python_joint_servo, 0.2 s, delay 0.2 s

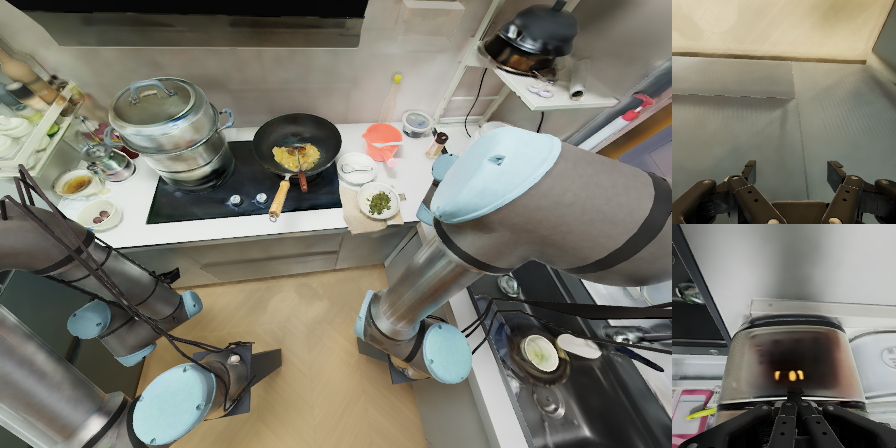R joints 56 -74 129 -192 -131 33, 431 -631 197, 7 -85 -52, 100 8 1, 0. L joints 118 -39 145 -231 -106 21, 368 544 -83, 61 2 -79, -3 100 -1, 77. Camera 67 -3 773, 45 -12 -89, -14 -99 7
right.servo_j([0.970, -1.290, 2.258, -3.353, -2.291, 0.567])
right.gripper.move(0.000)
left.servo_j([2.065, -0.686, 2.535, -4.027, -1.850, 0.370])
left.gripper.move(0.077)

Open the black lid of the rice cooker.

right.servo_j([0.957, -1.262, 2.224, -3.369, -2.291, 0.536])
left.gripper.move(0.078)
